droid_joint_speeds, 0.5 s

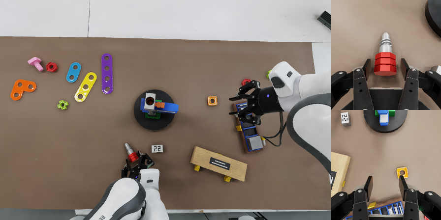R joints 5 2 1 -114 30 117 -90, 562 -241 202, 1 44 -90, 99 -9 -4, 49. L joints -41 0 -15 -146 56 132 -130, 366 132 20, 51 35 -79, 56 -83 0, 58. Camera 459 9 765, 16 -2 -99, 0 -100 2

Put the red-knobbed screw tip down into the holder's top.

[0.00, 0.00, 0.00, 0.00, 0.00, 0.00, 0.00, 0.45, -0.01, 0.01, 0.01, 0.00, 0.00, 0.00, 0.00, 0.79]
